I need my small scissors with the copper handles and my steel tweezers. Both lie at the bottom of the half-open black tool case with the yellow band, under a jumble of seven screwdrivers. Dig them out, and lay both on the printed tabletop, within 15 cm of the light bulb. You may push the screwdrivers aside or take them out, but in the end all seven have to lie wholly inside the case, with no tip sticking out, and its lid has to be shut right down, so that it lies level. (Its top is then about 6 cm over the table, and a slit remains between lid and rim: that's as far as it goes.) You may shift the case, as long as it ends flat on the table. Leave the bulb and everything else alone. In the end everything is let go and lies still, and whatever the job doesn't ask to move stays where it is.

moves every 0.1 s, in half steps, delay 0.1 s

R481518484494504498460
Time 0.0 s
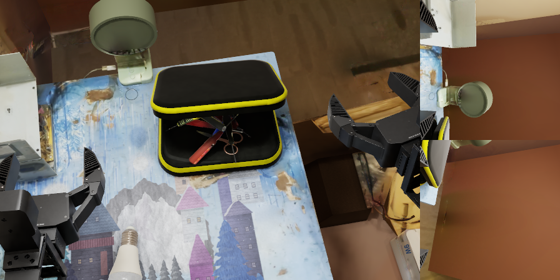C567 R558662350462530588592500539094e606653216 L447660321488527596599500512095e473654180

R464534466487506495460
R449540456484506496460e503498493
R469520475492504499460e524496505
R466526471493500497460
R463536464489506496460
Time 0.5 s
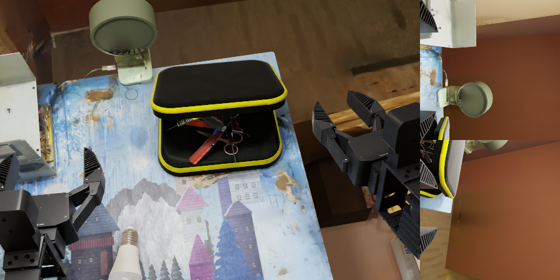C567 R550670343469539587594500534037e605653215 L447660321488527596599500512095e473654180

R450542454484506496463
R468522472490502498477e512500513
R460518482494502500491e517504526
R451526487496504494500
R429534478490502498500
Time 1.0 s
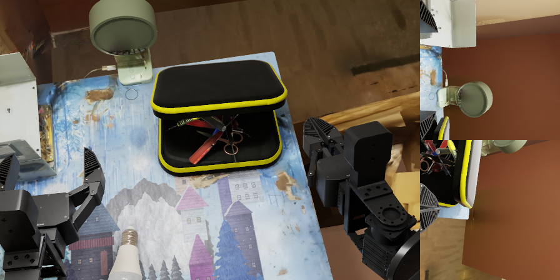C567 R541677336474547584596500529000e604653217 L447660321488527596599500512095e473654180

R431528490494500500500
R430520502e487510542
R438518505e497508551
R455512504
R466508510
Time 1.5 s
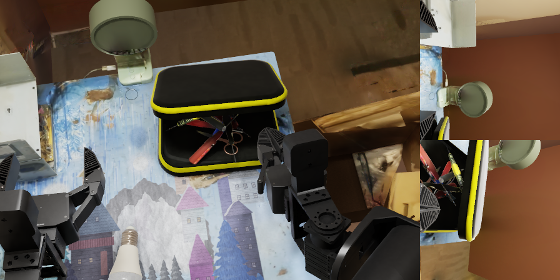C567 R524683335475550583596500529000e597656225 L447660321488527596599500512095e473654180

R472508517e498504542
R477506519e507502548
R483506517
R485504511
R487504510e510498534
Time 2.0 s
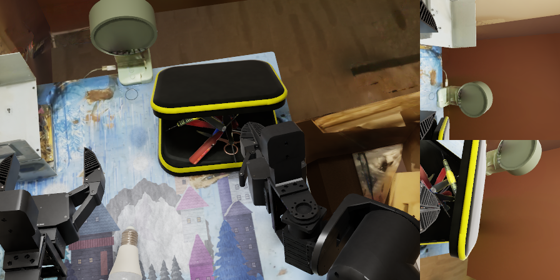C567 R519685339475550583596500529000e596656232 L447660321488527596599500512095e473654180

R487504510e516498541
R489502511
R486502507
R491504505e510496528
R495502502e514496525
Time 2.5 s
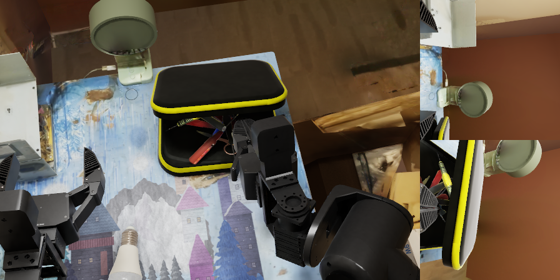C567 R516686341475550583596501529000e597656237 L447660321488527596599500512095e473654180

hold
hold
hold
hold
hold
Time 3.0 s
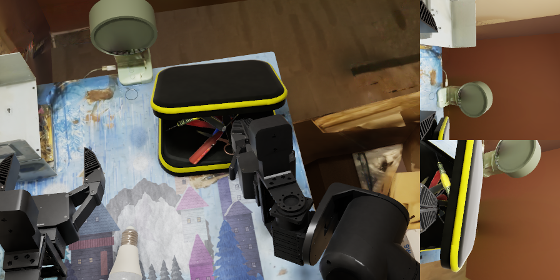C567 R516686341475550583596500529000e598656242 L447660321488527596599500512095e473654180

R497494523
R496488543
R497470551
R497462544e499490556
R494452552e498486568
R496448565
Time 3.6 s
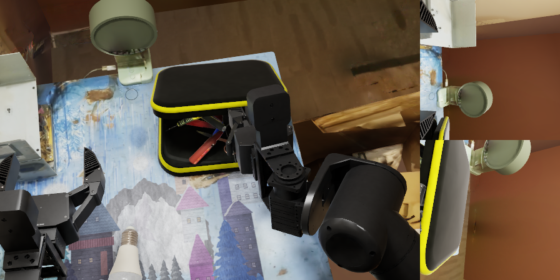C567 R515679352475551582596501529000e596654251 L447660321488527596599500512095e473654180

R494452569
R495458571
R495472550e496478554
R496478552e501474556
R495484567
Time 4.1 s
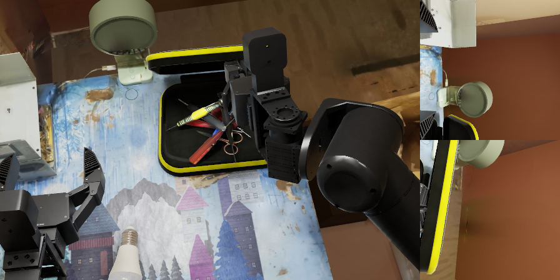C567 R513671367475550582596501529000e593650265 L447660321488527596599500512095e473654180

R496484554
R496490543
R496496543e497476540
R498494538e502476538
R501496529
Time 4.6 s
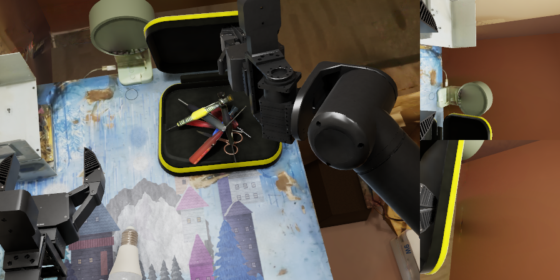C567 R512669379475550583596501529000e591645274 L447660321488527596599500512095e473654180

R503508497492492493500
R509518473486484488500
R513516467483480484500
R513518462481478484500e529474529
R513514462481478484500e528472533
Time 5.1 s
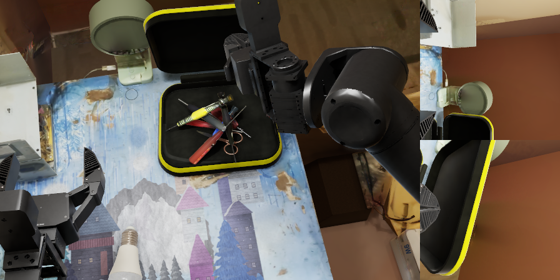C567 R513674372469564570590496543000e595640280 L447660321488527596599500512095e473654180

R517520462481476482500
R514520460479476483500
R516522461479478483500
R513520462481478484500
R516524461480476481500
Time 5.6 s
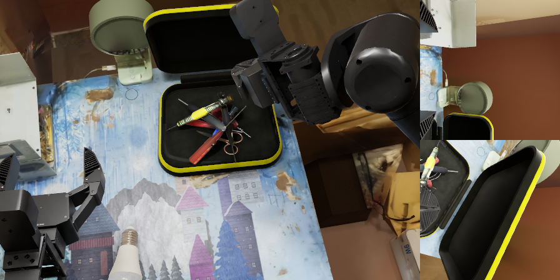C567 R516681360468581549578493563000e598633287 L447660321488527596599500512095e473654180

R514524460480476481500e504454538
R516522461479478483500e505450541
R520522467481478482500
R514518471484482485500
R512514477487486488500
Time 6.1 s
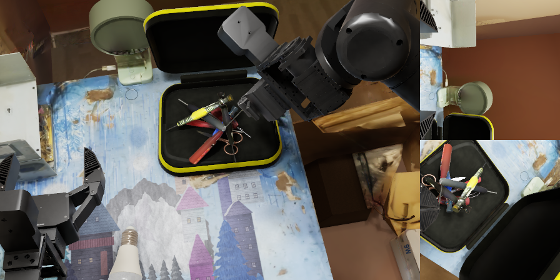C567 R520687349473593526562496578000e598624295 L447660321488527596599500512095e473654180

R505508487494492493500e504468521
R504506491496494494500e506464522
R513510494495492491500
R508508490494492493500
R506506490494494493500
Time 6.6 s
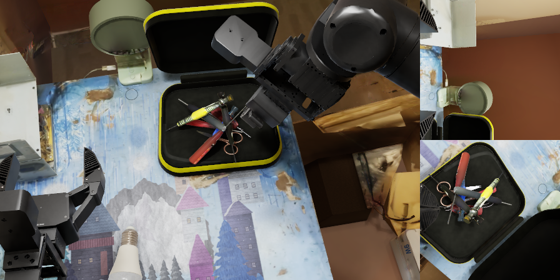C567 R521689346476595518556498583000e597617299 L447660321488527596599500512095e473654180

R503506486493494495500e498470516
R504506489493494495500e501464518
R512506498499494493500
R505502498
hold
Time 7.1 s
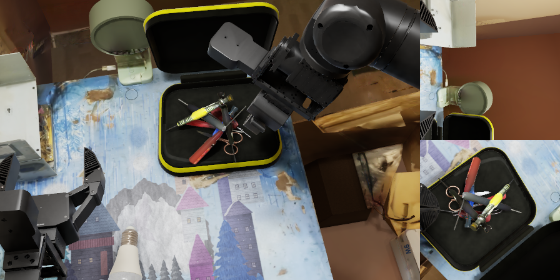C567 R522691343479597513552500585000e596612302 L447660321488527596599500512095e473654180

hold
hold
R479500509504484501500
R457498517508468501500
R446494517512462503500
R448496518512462503500
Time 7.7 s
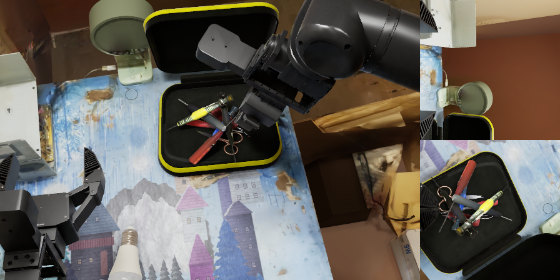C567 R514690346475596513535497593000e593608304 L447660321488527596599500512095e473654180

R456502519511464500500
R454502518511464500500
R471520512511464500500
R486536507511464500500
R500538504506480500500
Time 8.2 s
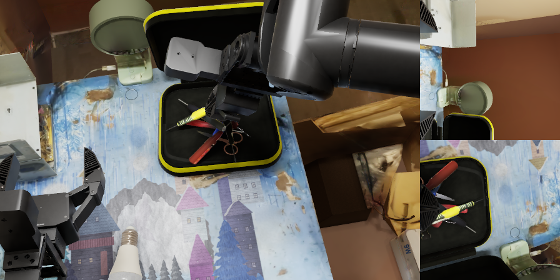C567 R504693349469594513502487599000e587602306 L447660321488527596599500512095e473654180

R503526508
R497524529
R492530542
R491534548
R491538548
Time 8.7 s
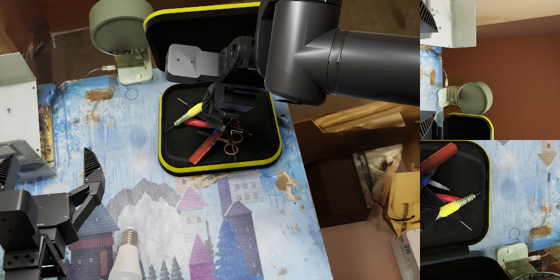C567 R502699356468594513500486599000e583605305 L447660321488527596599500512095e473654180

R493534540
R497530535
R499522525
R500516517
R502490505
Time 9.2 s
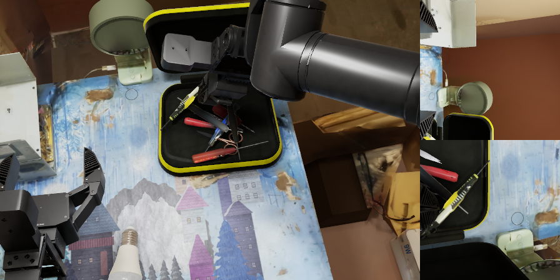C567 R500706365468594513500486599000e573607303 L447660321488527596599500512095e473654180

R505468498
R504442489498508499500
R501430481496516499500
R497448475496524500500e524494505
R498472473495532502500e512516496
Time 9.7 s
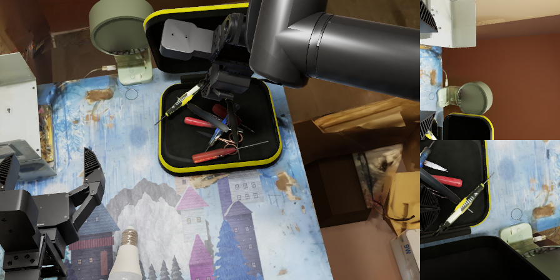C567 R502694362472595515512487598000e576604304 L447660321488527596599500512095e473654180

R498492467490536503500
R500492472490536503500
R500492472490536503500
R501492470491536501500
R495494481495520502500
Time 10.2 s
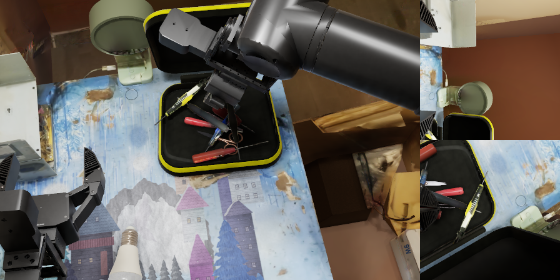C567 R504693356477596517542493591000e577608303 L447660321488527596599500512095e473654180

R496496483495518502500
R504496484494524500500
R499498480492522503500e497504497
R499500491495512502500e505490504
R510500502499512497500
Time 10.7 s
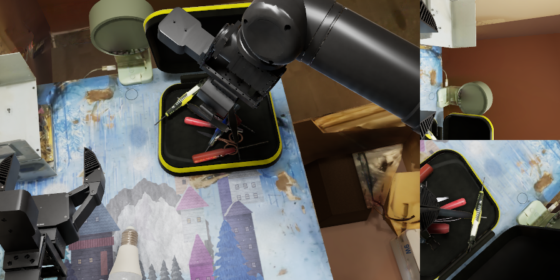C567 R504692351479597516558499582000e575613301 L447660321488527596599500512095e473654180

R505496493498518499500
R501498481493520501500
R502500484493518501500e504504500
R501500492497510501500e507494505
R510502506
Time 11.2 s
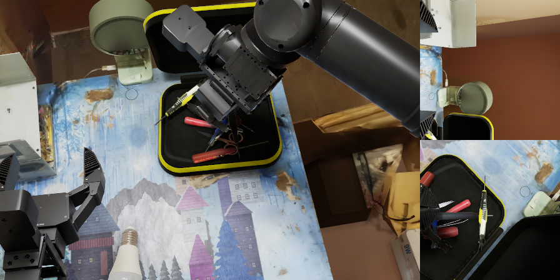C567 R505691348482597516569500573000e575614300 L447660321488527596599500512095e473654180

hold
hold
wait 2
R496502509504486500530
R494504515512472498530
R493500519514466497525
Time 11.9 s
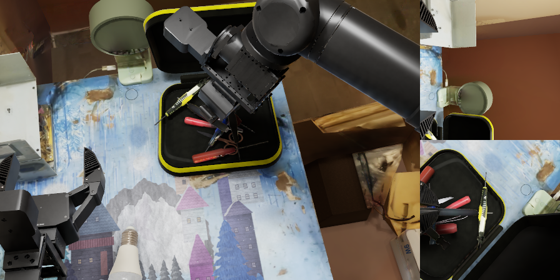C567 R504691350481596518561497579020e577611302 L447660321488527596599500512095e473654180

R494502515513466499510e515464517
R497500518516466498500e517466516
R501504520515464495500
R494504515512466496500
R496504516514466497500
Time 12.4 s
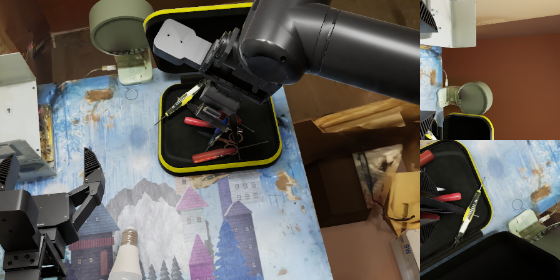C567 R502692354475594523533486593029e580605305 L447660321488527596599500512095e473654180

R496504516514466497500
R497504514514466497500
R496504516513466499500
R498506516512466498500
R498504516512468496500
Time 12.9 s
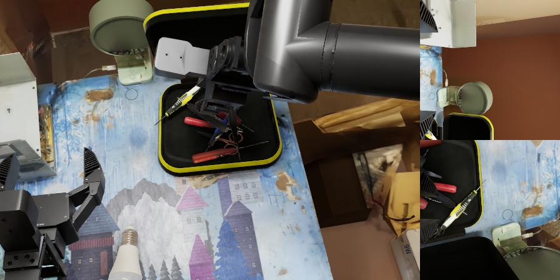C567 R500693359468591526502474596029e583601306 L447660321488527596599500512095e473654180

R496504516514468497500
R496504516513466499500
R499506514512466498500
R501506520512468496500
R501506520514468497500e505508498
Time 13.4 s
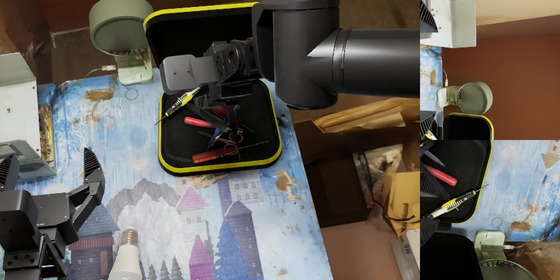C567 R497694362461588525472462588029e585599307 L447660321488527596599500512095e473654180

R499508519514468497500e505514498
R498512516512470498500
R501526513507480499500
R504538506503490499500
R506540502503492499500
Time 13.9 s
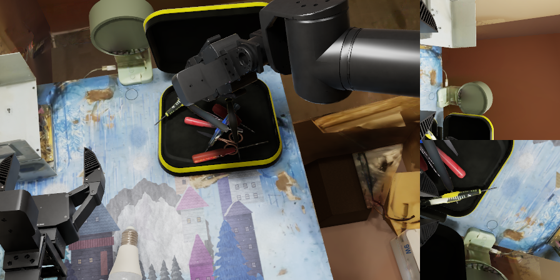C567 R497698366456586524453455576029e584602306 L447660321488527596599500512095e473654180

R503530503503494499500
R503522503
R499518502
R497516503
R495516502
